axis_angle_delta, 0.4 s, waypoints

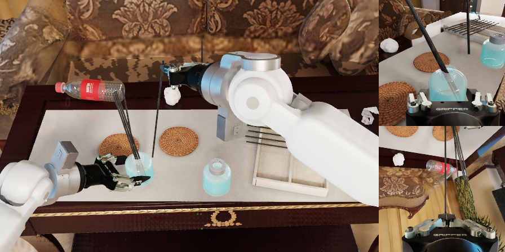R 704 67 332, 73 55 -40, -50 83 25, 2. L 673 143 34, 51 -70 -50, -81 -58 0, 68. Camera 8 -3 886, 69 2 -72, 1 -100 -2

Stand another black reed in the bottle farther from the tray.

right position: -1.0 5.9 0.5; rotation: -0.63 -0.44 0.64 10.6; gripper: 0.0
left position: 0.0 0.0 0.0; rotation: 0.15 0.89 0.44 0.1; gripper: 5.8
